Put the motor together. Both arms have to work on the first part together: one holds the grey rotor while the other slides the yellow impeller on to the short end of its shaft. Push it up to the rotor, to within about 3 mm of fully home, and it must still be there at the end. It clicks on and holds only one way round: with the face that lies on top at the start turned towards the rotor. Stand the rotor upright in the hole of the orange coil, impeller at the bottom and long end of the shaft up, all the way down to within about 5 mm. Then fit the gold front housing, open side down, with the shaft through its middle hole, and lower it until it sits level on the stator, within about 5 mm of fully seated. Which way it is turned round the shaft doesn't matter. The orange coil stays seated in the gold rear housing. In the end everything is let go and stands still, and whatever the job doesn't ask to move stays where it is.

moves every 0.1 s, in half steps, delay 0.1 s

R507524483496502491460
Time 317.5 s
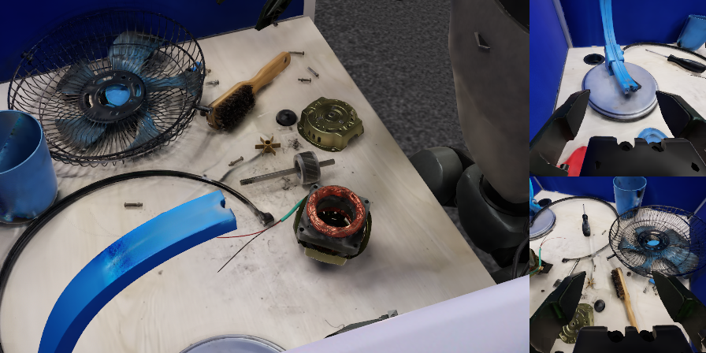C549 R494624434440560447437506577082e552618456 L516645310404529495493494600082e591639347

R513550466490502483460
R517564453487502478460
R511546466493500486477
R514542464496502484489
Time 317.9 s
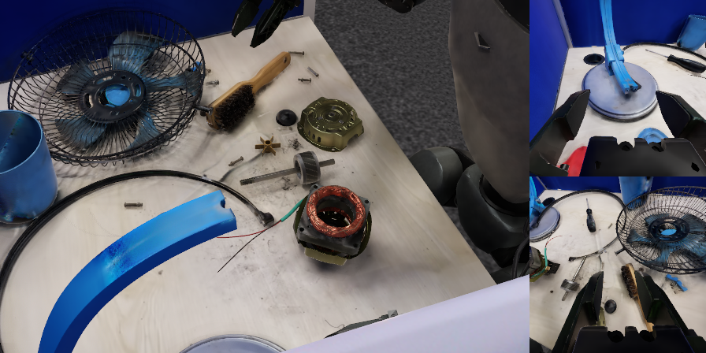C549 R497632428446562444439517578033e553621453 L516645310404529495493494600082e591639347

R518548457495506480500
R523556446490506475500
R516540463495504482500
R520536458495504482500
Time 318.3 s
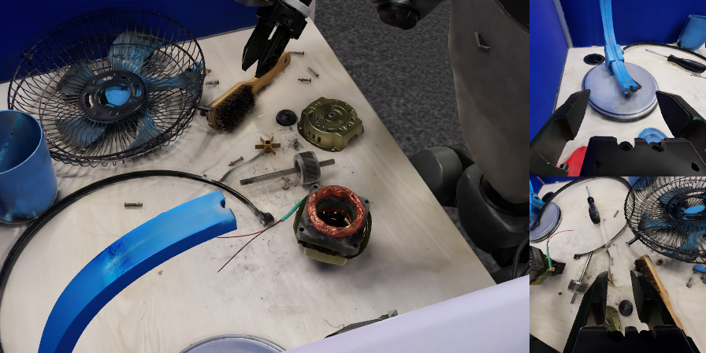C549 R500642421451566443446528579026e553625449 L516645310404529495493494600082e591639347

R527542445492506475500
R532544434489508470500e502496507
R539536426486506469500
R538532429485506471500
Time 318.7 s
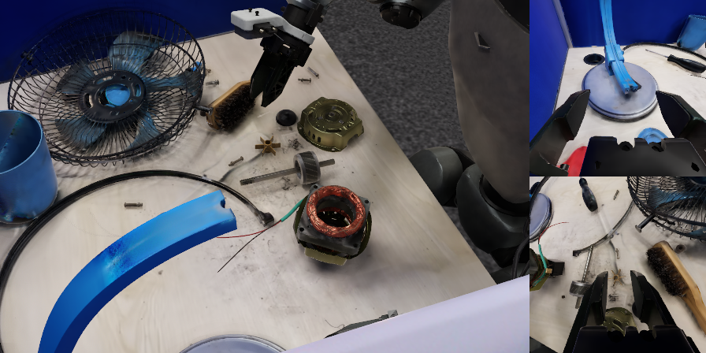C549 R503650414457572446457536582026e554625449 L516645310404529495493494600082e591639347

R531526438488506476500
R527520453493504481500
R523512461494502484500e501496504
R518504465495500486500e497486520
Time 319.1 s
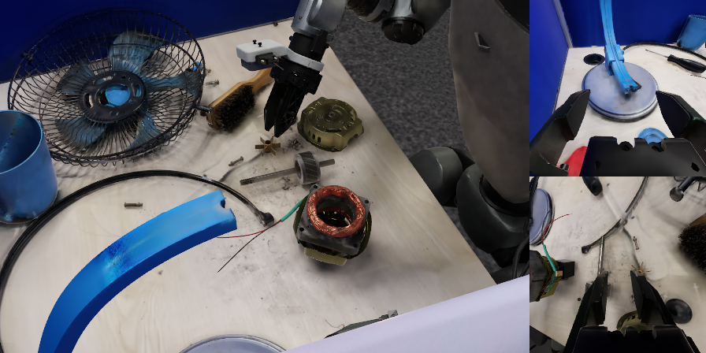C549 R507654407463575445465544583026e554628445 L516645310404529495493494600082e591639347

R518502465493502486500
R516500465493502488500
R514500471495502488500
R513500475494500490500e493486517
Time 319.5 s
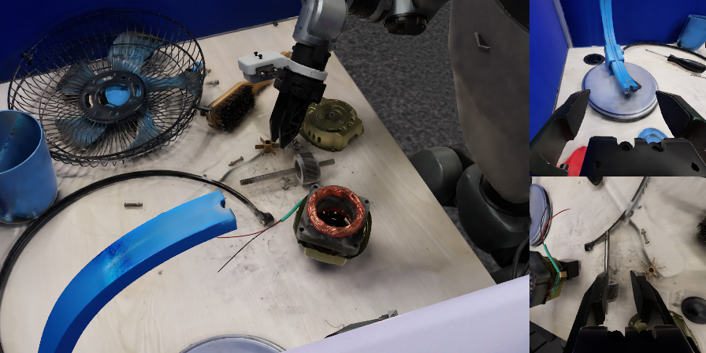C549 R509656403467577446471546584026e553626447 L516645310404529495493494600082e591639347

R511498476494500492500e493484519
R511498476494500492500
R512494472491500494500
R507492483495498497500
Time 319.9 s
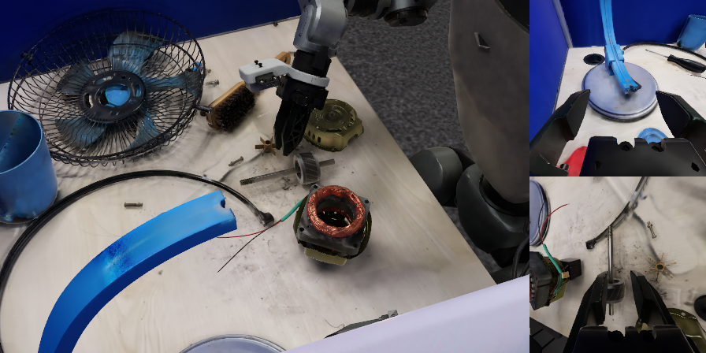C549 R511657400470579446475548584026e553625449 L516645310404529495493494600082e591639347

R504492486
R503492488
R503492490
R503492490
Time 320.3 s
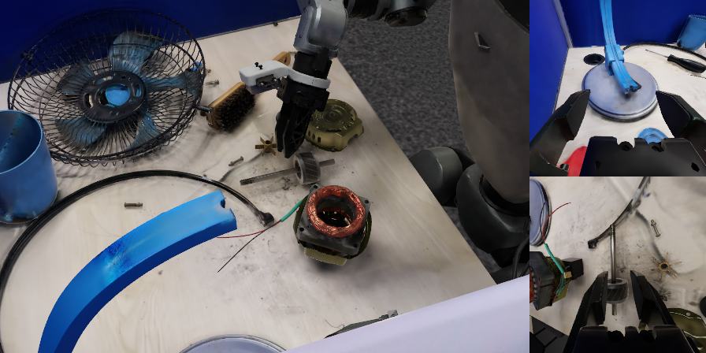C549 R511657400471579446475548584026e552625449 L516645310404529495493494600082e591639347

R502494492
R501496496
R501498496
hold
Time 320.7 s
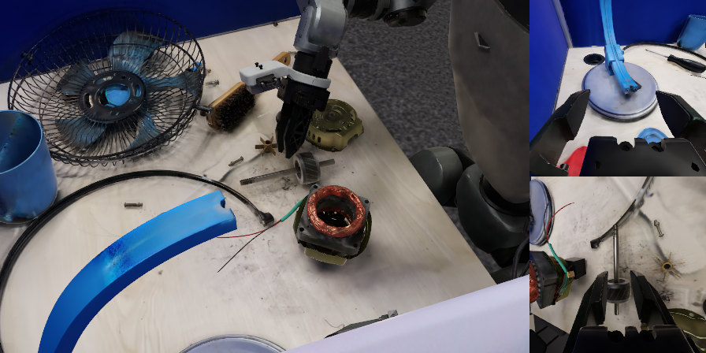C549 R511656399471578444475550583026e552625448 L516645310404529495493494600082e591639347

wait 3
R495512488
R491522479
R488530482
R490532491
R491528494
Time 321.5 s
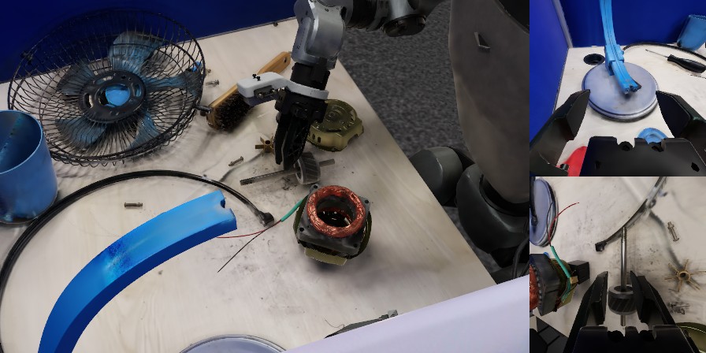C549 R511658394471577443474551582026e551627446 L516645310404529495493494600082e591639347

R491524495
R494518498
R494516498
R494516498
